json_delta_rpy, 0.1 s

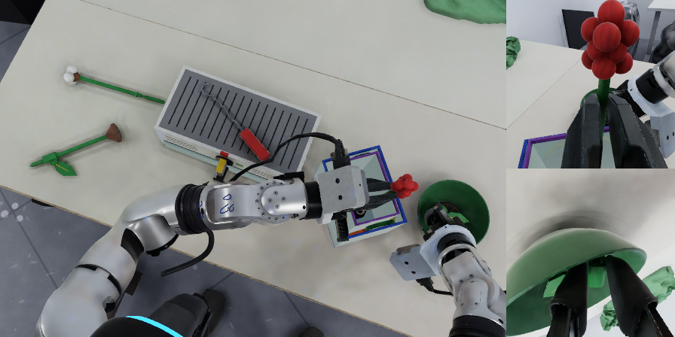R 385 -244 37, 54 18 -82, 34 84 41, 14. L 340 -134 199, 55 -83 -13, -84 -54 -7, 7. Camera 135 -28 827, 24 11 -96, 44 -90 0

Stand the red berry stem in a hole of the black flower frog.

{"right": {"position": {"x": 0.3, "y": -0.4, "z": -0.2}, "rotation": {"roll": 0.2, "pitch": 0.0, "yaw": 0.0}, "grip": 0.33}, "left": {"position": {"x": 0.5, "y": 0.5, "z": 0.0}, "grip": 0.00}}
